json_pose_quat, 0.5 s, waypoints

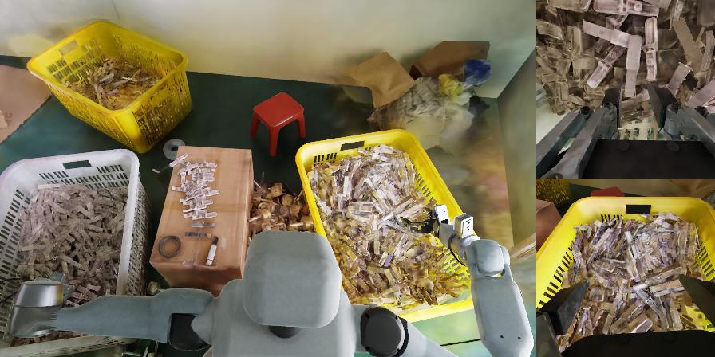R 425 -455 199, 76 30 -58, 38 -93 1, 101. L 89 822 -127, -2 19 -98, -4 -98 -19, 29. Camera -145 26 1205, 57 3 -82, 5 -100 0
{"right": {"position": [0.425, -0.455, 0.199], "rotation": [0.085, -0.872, -0.171, -0.451], "gripper": 0.101}, "left": {"position": [0.089, 0.822, -0.127], "rotation": [0.094, -0.995, 0.019, 0.014], "gripper": 0.029}}

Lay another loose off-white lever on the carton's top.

{"left": {"position": [0.106, 0.824, -0.155], "rotation": [0.110, -0.991, 0.053, 0.046], "gripper": 0.032}}
